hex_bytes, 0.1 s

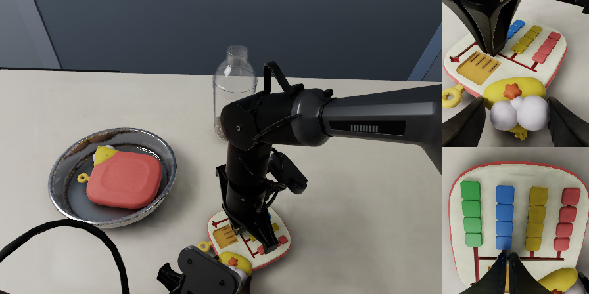R 55 476 252, -1 100 -5, 44 -4 -90, 0. L 35 484 174, 46 51 72, 85 -1 -53, 55. Camera 509, 3 73 68, 100 -4 0

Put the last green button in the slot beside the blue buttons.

80A8027FD800800800FFF800800800800800800DB4
